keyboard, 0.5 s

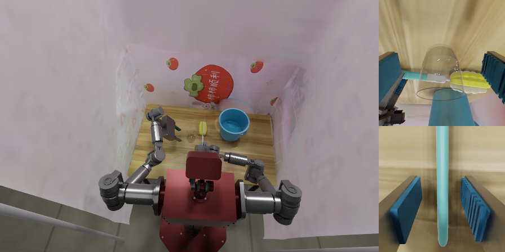R 96 1277 549, -16 93 34, 98 19 -5, 35. L -66 1216 642, 54 84 4, -7 0 100, 74. Camera 1303, 0 86 51, 100 0 0

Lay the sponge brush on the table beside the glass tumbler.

R> d3 r24 s4
